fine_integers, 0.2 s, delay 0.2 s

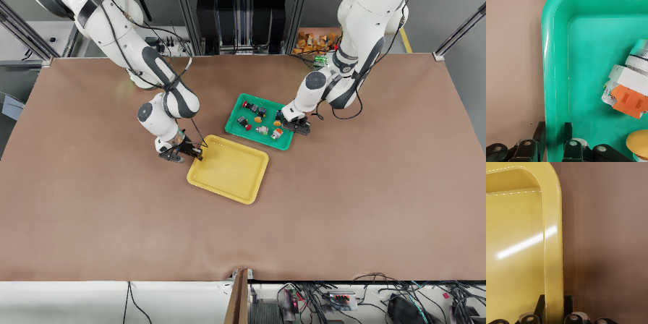R 476 -206 29, 12 32 -94, -31 -89 -34, 15. L 327 262 27, 0 -1 -100, -35 -94 1, 16. Camera 828 26 939, -34 -2 -94, 0 100 -2
47613,-20604,2869,-27534,4718,-872,1491,32701,26167,2742,30848,-5636,4,1583

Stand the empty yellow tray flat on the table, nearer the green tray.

47557,-20585,2837,-27549,4703,-835,4635,32173,26496,2633,30849,-5706,-69,43
